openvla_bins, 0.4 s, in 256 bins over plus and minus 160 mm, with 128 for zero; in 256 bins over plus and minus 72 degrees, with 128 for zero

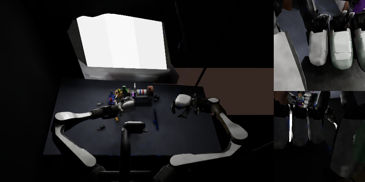R 255 152 1071, -50 82 28, 72 58 -39, 23, tips 29 98 70, 32 50 73, 19 75 5, 35 73 -7, 50 72 -24. L -79 75 1239, -1 10 99, 99 -11 2, 20, tips 38 -101 66, 37 -55 68, 19 -76 8, 34 -73 -5, 46 -74 -24. Camera 1137, 2 -57 -82

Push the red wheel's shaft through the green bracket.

128 128 128 128 128 128 77 128 128 128 128 128 128 128 128 128 128 128 128 128 128 128 131 126 105 129 127 128 71 128 128 128 128 128 128 128 128 128 128 128 128 128 128 128
